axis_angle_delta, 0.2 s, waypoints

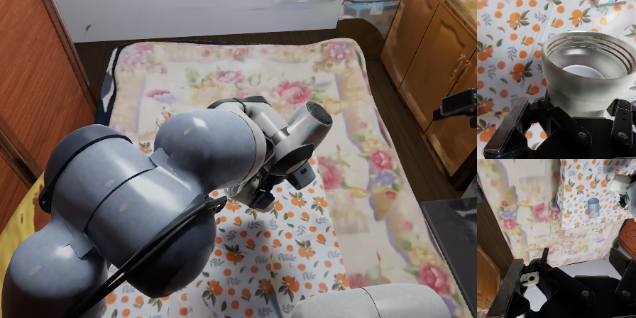R 326 -494 458, 46 24 -85, 2 96 29, 88. L 400 -115 127, 4 38 -93, 99 -13 -1, 75. Camera -127 -25 958, 62 -6 -78, -10 -100 0

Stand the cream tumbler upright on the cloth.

right rotation: 0.50 -0.47 0.73 0.1
left position: 0.0 2.3 -0.2; rotation: 0.88 -0.12 0.45 13.5; gripper: 3.4
